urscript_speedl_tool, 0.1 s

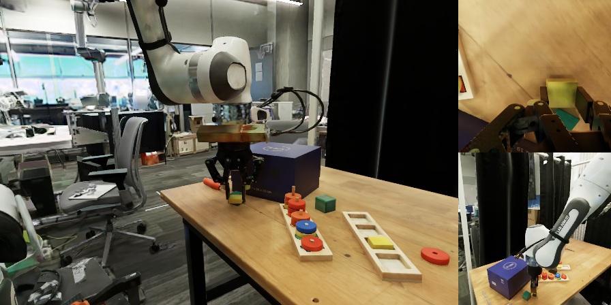R 9 230 617, 1 100 1, -99 1 16, 31. Camera 269, -1 20 98, 100 3 0

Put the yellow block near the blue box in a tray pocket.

speedl(in_tool([0.165, -0.239, -0.063, 0.00, 0.00, 0.00]), a=5)
rq_move(255)
